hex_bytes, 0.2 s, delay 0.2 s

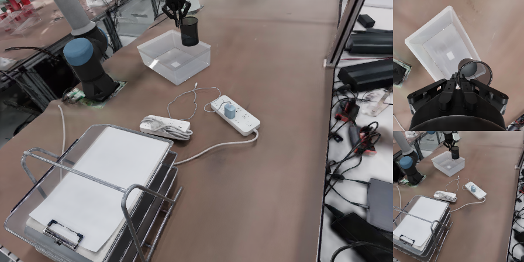R -122 397 977, -1 100 0, 98 1 17, 5. Camera 624, -8 76 65, 99 11 0

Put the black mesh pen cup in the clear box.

7FE808A6C800800800FFF
